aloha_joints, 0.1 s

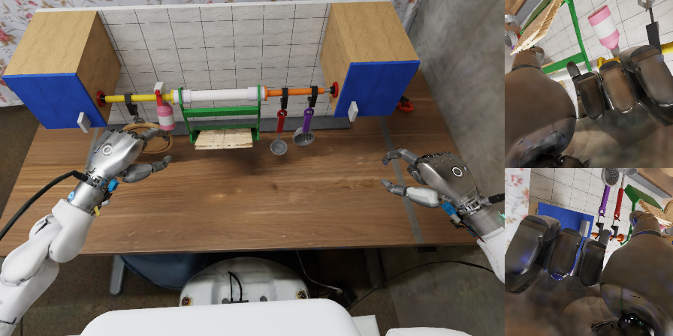R joints -100 -31 47 -112 -24 52 4, 372 -336 288, 52 55 -66, -81 6 -58, 34, tips -47 -143 241, -43 -185 240, -19 -147 138, 2 -149 134, 22 -156 126. L joints 90 48 -13 -128 41 -13 11, 462 167 284, 55 -47 -69, 79 4 61, 34, tips -74 146 226, -72 189 227, -35 155 128, -17 158 123, 1 165 116. Camera 19 -17 903, 52 -2 -85, -5 -100 0
[1.571, 0.830, -0.230, -2.241, 0.720, -0.230, 0.189, 0.36, -0.074, 0.146, 0.226, -0.072, 0.189, 0.227, -0.035, 0.155, 0.128, -0.017, 0.158, 0.123, 0.001, 0.165, 0.116, -1.753, -0.541, 0.813, -1.953, -0.427, 0.913, 0.076, 0.37, -0.047, -0.143, 0.241, -0.043, -0.185, 0.240, -0.019, -0.147, 0.138, 0.002, -0.149, 0.134, 0.022, -0.156, 0.126]

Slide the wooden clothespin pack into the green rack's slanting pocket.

[1.660, 0.836, -0.367, -2.192, 0.639, -0.328, 0.202, 0.39, -0.074, 0.146, 0.226, -0.072, 0.189, 0.227, -0.035, 0.155, 0.128, -0.017, 0.158, 0.123, 0.001, 0.165, 0.116, -1.753, -0.541, 0.813, -1.953, -0.427, 0.913, 0.076, 0.39, -0.047, -0.143, 0.241, -0.043, -0.185, 0.240, -0.019, -0.147, 0.138, 0.002, -0.150, 0.134, 0.022, -0.156, 0.126]
